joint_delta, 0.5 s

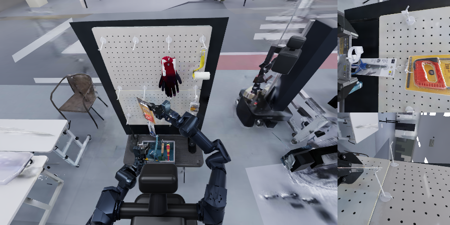R joints -66 -21 41 -101 -57 37 2, 574 97 635, 56 83 4, 82 -56 13, 2. L joints 10 23 -15 -136 26 33 30, 471 173 321, 98 -3 -19, -3 -100 2, 69. Camera -107 -68 1318, 67 4 -74, 2 -100 -3

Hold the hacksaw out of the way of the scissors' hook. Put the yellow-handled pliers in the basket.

R494489518502539475519498 L594508442782377083383459
